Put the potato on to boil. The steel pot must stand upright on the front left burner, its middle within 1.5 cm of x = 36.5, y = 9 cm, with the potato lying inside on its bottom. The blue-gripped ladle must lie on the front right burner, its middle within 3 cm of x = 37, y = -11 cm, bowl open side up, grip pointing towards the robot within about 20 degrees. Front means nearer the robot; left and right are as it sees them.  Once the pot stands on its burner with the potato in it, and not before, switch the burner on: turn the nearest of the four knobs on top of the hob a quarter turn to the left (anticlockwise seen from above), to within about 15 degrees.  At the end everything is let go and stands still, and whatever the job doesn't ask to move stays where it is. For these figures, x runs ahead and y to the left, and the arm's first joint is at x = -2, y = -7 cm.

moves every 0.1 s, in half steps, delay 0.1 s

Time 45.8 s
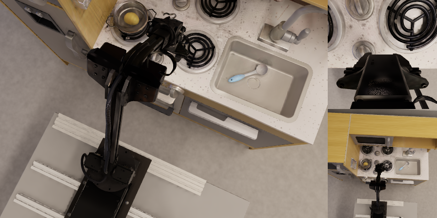C581 R508695318499600502410499543038

R584492486501528497500
R584496485502530499500
R583498483500530500500
R582498481499530498500
R581500482499530498500
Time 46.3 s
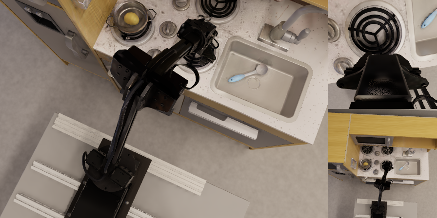C581 R526694316501600503421499561038

R579502482500528500500
R579510482498528501500
R578516480498530501500
R572530480497528499500
R565538481499528498500
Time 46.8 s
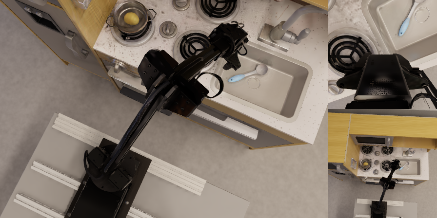C581 R543697314501600503437498578038

R557548481498526501500
R551554484498526501500
R539558486498526501500
R528552490498522501500
R521542493498516501500
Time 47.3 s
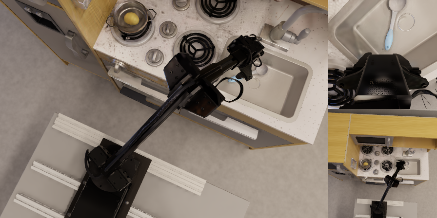C581 R554710310500600502455499590038

R513524495500508500500
R511518496499506498500
R511516500499508498500
R511516502501508497500
R511514500501506497500
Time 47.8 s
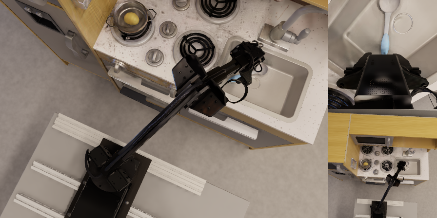C581 R555715309499600501460499592038

R511512500501506497500
R511510502501508497500
R511510502501506497500
R509510501501506497500
R507504502
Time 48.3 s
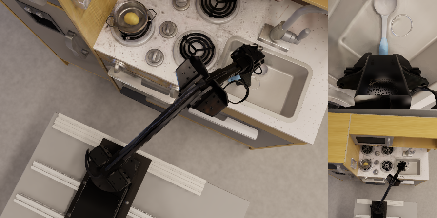C581 R556719309499600501465499594038

R507498502
R508494505
R506494504
R506494504
R506492504
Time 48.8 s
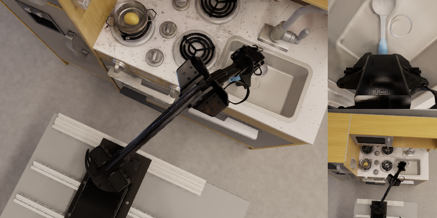C581 R556719309499600501466499594038

R505494502
R503496503
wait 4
R504516501
R508530499
R503540497
R497544492
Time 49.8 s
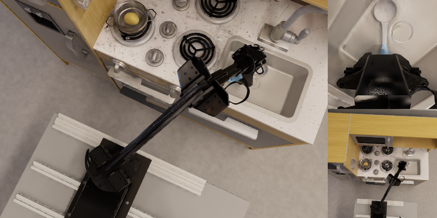C581 R558723310501600502467498594038

R496530495
R496518495
R497510497498498501462
R497508497498498501462
R496506495499500503476
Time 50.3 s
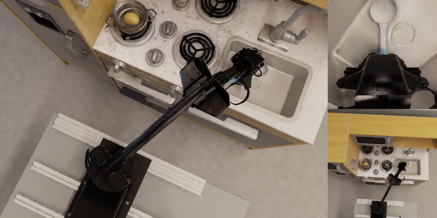C581 R559725310502600502466499594017

R494508496499498503484
R494508496499500503484
R497506497499500503484
R497490499
R495476498
R497458499
R500442500
R505452502
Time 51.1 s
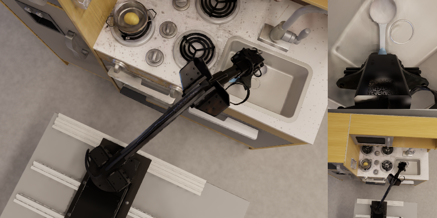C581 R558721309501600501466499594017

R506472504
R501488502
R497492499
R497492499
R497494499
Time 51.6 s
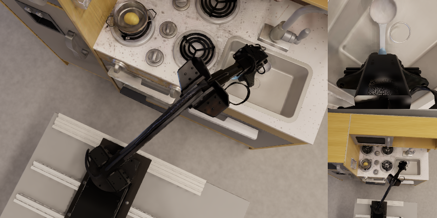C581 R559719310502600502466499594017

R500494500
R500494500
hold
hold
hold
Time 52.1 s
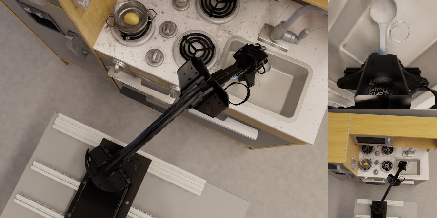C581 R559718310502600502466499594017

hold
R500470500
R498440501
R492414507501484497490
R485406512503468497490
R469418515503468497490
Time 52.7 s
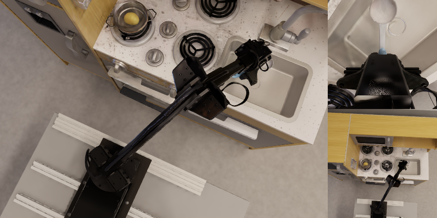C581 R557705308500600501457499590017

R458434519503470497490
R444452522501470497490
R432464529501468497490
R425476534503466497490
R422484532502466499490
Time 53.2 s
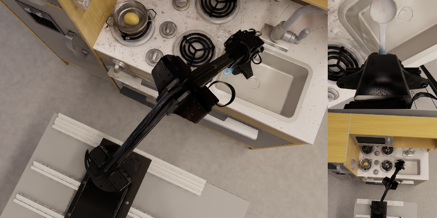C581 R543695310499600500436499577017

R421492535502464499490
R420496533503464497490
R420502533503466497490
R422506532502466499490
R446506526502476499490
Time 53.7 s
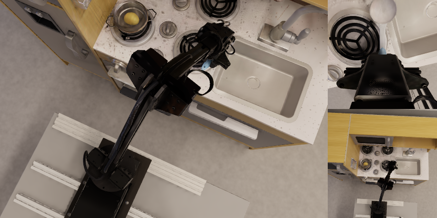C581 R528695315499600500419499558017

R455512523501480497490
R460520519503480497490
R459522515502480499490
R465518515500484500490
R477518513500488500490
